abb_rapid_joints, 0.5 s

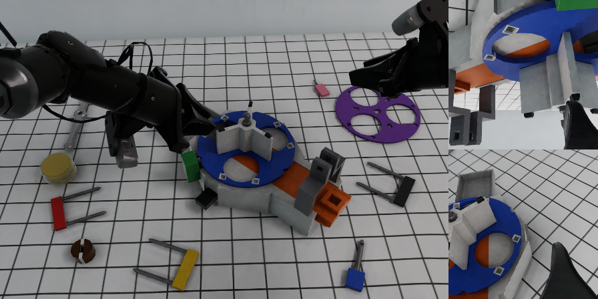R joints -1 105 -77 66 44 -82, 475 -152 195, 53 66 -54, 71 -69 -16, 36. L joints -10 111 -82 -55 54 -83, 430 84 143, 25 -67 -70, 96 28 7, 17. Camera 17 48 581, 64 1 -77, -1 -100 -2
T_ROB_R: MoveAbsJ [-0.6,104.7,-76.7,66.3,44.2,-82.1], vmax, fine, tool0;
T_ROB_R: g_MoveTo 35.6;
T_ROB_L: MoveAbsJ [-10.3,111.3,-82.4,-54.7,53.7,-83.1], vmax, fine, tool0;
T_ROB_L: g_MoveTo 17.1;

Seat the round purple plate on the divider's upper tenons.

T_ROB_R: MoveAbsJ [-1.3,106.3,-69.9,70.0,30.1,-82.9], vmax, fine, tool0;
T_ROB_R: g_MoveTo 40.0;
T_ROB_L: MoveAbsJ [-10.3,107.2,-81.6,-51.1,55.6,-70.6], vmax, fine, tool0;
T_ROB_L: g_MoveTo 17.9;
